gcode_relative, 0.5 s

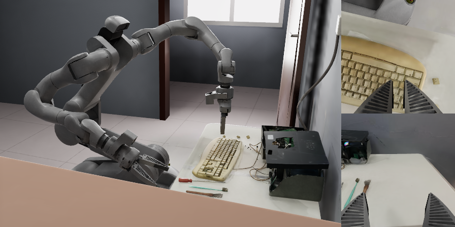R 344 -358 133, 90 0 -43, 0 -100 0, 119. L 449 269 88, 0 0 -100, -25 97 0, 21. Base. Camera 791 -1495 831, -32 88 -34, 94 34 0

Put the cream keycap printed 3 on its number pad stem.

T2 G91 G1 X0.5 Y97.7 Z-13.5 A-0.3 B-0.7 C3.7 S22.6
